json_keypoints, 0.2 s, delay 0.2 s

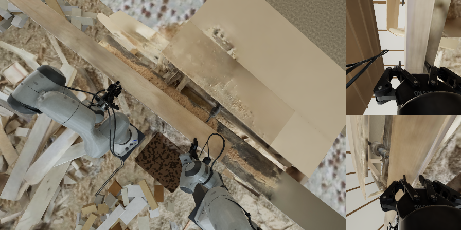R 255 -7 50, 67 25 -70, -66 -25 -71, 50. L 255 666 29, 100 0 0, 0 -1 -100, 75. Camera 196 127 1094, 11 9 -99, 63 -78 0
{"right": {"points": [175.0, -36.8, 134.2, 278.2, 1.5, 74.9, 232.1, -16.0, 24.9]}, "left": {"points": [134.8, 666.6, 28.6, 254.9, 665.8, -18.9, 254.7, 666.6, 76.5]}}

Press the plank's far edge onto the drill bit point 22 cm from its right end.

{"right": {"points": [184.0, -37.9, 132.1, 286.7, -0.9, 71.2, 239.9, -17.7, 22.2]}, "left": {"points": [134.8, 666.7, 28.7, 254.9, 665.9, -18.6, 254.8, 666.6, 76.2]}}
